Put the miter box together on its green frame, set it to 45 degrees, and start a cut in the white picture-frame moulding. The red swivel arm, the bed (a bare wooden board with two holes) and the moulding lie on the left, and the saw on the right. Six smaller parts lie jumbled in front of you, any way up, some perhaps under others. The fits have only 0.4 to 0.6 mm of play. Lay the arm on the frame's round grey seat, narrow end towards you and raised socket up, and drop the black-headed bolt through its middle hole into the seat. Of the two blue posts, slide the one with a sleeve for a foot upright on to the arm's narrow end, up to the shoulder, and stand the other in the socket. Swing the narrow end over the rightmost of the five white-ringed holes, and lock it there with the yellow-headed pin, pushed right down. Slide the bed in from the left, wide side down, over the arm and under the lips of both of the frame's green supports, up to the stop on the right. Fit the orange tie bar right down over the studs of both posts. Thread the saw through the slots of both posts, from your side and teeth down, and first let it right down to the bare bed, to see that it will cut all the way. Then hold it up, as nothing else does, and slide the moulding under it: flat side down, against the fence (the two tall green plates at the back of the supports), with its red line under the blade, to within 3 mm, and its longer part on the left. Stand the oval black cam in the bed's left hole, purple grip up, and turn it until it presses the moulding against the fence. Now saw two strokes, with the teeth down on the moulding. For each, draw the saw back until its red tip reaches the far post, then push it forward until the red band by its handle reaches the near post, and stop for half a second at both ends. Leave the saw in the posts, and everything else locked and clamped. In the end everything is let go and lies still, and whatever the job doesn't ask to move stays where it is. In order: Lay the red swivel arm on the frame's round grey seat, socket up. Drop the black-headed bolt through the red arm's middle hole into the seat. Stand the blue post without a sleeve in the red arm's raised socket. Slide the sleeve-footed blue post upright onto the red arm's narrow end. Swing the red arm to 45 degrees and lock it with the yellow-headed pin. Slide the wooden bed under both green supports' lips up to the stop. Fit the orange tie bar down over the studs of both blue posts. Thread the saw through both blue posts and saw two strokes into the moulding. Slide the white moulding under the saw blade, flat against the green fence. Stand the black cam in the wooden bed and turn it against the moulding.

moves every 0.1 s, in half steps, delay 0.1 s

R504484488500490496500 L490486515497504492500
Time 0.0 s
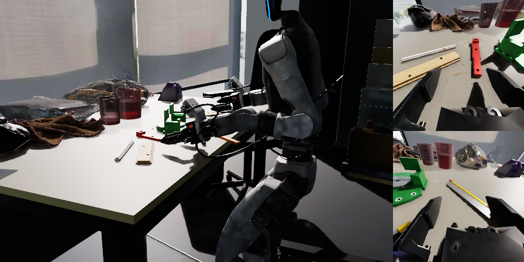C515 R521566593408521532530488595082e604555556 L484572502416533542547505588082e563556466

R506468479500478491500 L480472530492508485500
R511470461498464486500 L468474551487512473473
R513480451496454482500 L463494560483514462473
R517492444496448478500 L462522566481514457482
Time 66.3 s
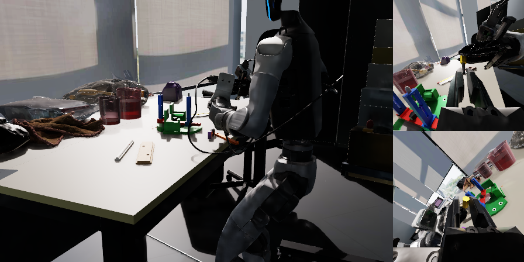C515 R522543558402491484482574565010e609536581 L523546553504482598597524500005e535552464

R498502499501500498490
R498502499501500498490
R500502500501500498490
hold
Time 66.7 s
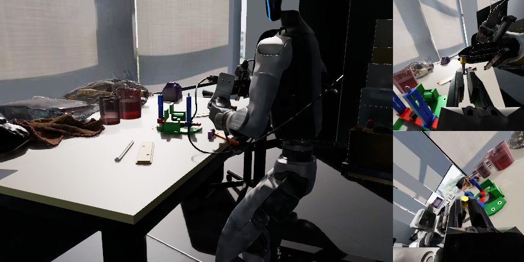C515 R522543558402491484483574565010e609536581 L523546553504482598597524500005e535552464

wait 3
L500498500500500500514
L500498500500500500512
L500498500500500500508
hold
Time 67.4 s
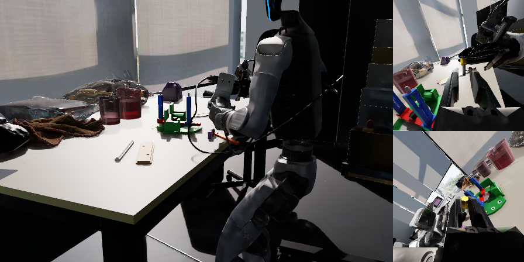C515 R522544557402492483483574565010e609536581 L523546553504482598597524500016e535552464

hold
hold
hold
hold
R499500502 L491510473495500497500
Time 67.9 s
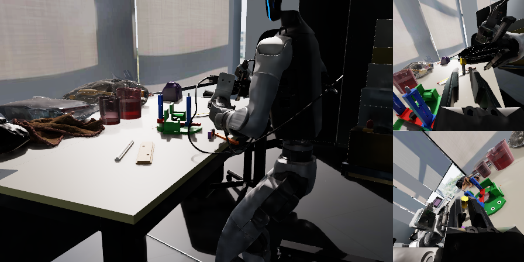C515 R522544558402492484483574565010e609536581 L523546553504482598597524500016e535551462

L485518445489498495500
R480514490521498497490 L471526432478496487520
R463530479546494494490 L461524436471494483520
R454546470562492488490 L447534440460492478540
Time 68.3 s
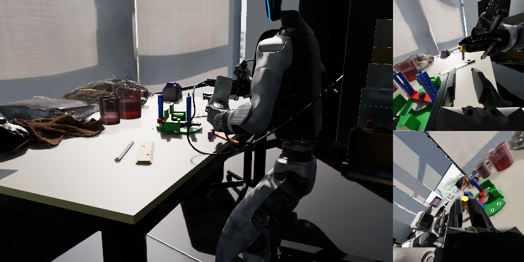C515 R517545556402495481482563576010e604538582 L518553541502500600598518498042e534543454

R455556469566492484490 L440544441453490474540
R454556468568492485490 L437546442449488472533
R453556470567492487490 L436548441445486470514
R457556474563494487490 L456530462465490480505
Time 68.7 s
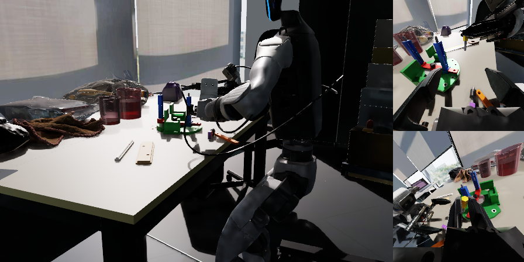C515 R508552550403511476480530593010e594541584 L508561531498531595600504501081e531534448

R461558476561494486490 L478512482485494490500
R467560481553496488490 L491500496
R471564486543496490490 L490498497
R483544494525500495490 L490498497
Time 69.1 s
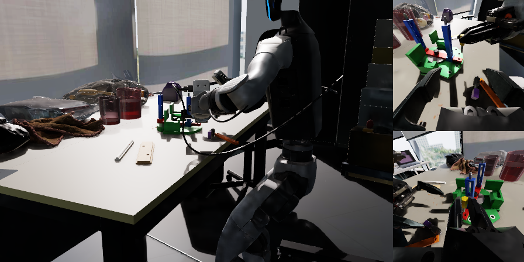C515 R503561546405523477478505597010e585544583 L507562530498535594600501502081e529531447

R491520500513500497490 L490498497
R496504503 L493498496
R496498500 L493500496
R495498502 L496502498
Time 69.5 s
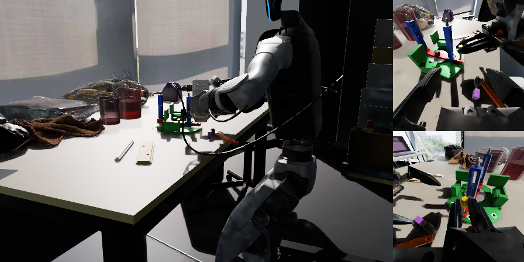C515 R503563546406525478478502597010e584544583 L506562530497535594600501503081e529531447

R495498502
R497498501
hold
hold
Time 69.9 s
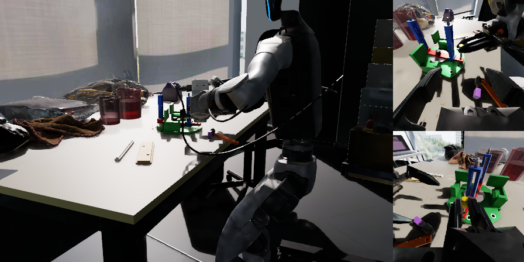C515 R502563546406525478478501597010e584544583 L506562529497535594600501503081e529531447

hold
R500498500500500504490
R499498502501500507490
R499500502
R500504500
